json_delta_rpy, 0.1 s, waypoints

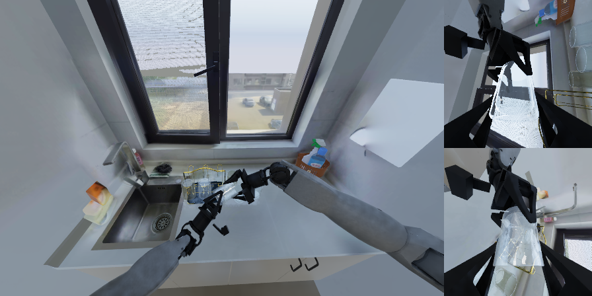R 481 24 226, 2 85 -53, 44 47 77, 68. L 463 60 214, 67 -62 41, 46 -8 -88, 68. Base. Camera 152 60 674, 82 0 -58, 0 -100 0

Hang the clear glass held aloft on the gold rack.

{"right": {"position": {"x": 0.4, "y": 0.2, "z": 0.5}, "grip": 1.00}, "left": {"rotation": {"roll": -0.7, "pitch": -0.3, "yaw": -0.1}, "grip": 0.63}}
